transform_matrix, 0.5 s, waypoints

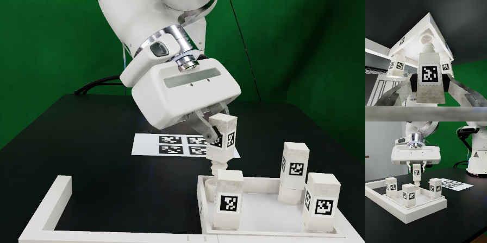R 529 3 113, 45 55 -71, -77 64 1, 30. Camera 1087 -109 289, -95 10 -28, 9 99 5
matrix: -0.459 -0.768 0.446 0.529 -0.539 0.640 0.548 0.003 -0.706 0.011 -0.708 0.113; gripper: 0.030

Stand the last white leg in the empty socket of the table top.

matrix: -0.452 -0.769 0.451 0.530 -0.540 0.639 0.548 0.002 -0.710 0.004 -0.704 0.109; gripper: 0.025
